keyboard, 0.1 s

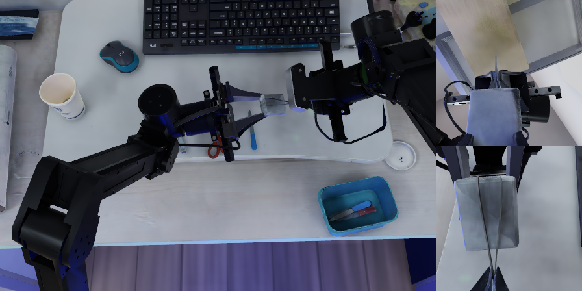R 86 742 412, -70 70 14, -9 -28 95, 5. L 26 725 397, 99 -4 14, -15 -31 94, 29. Camera 864, -7 91 41, 100 8 0

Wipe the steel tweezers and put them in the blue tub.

R> x5 L> a5 r4 s1 x29
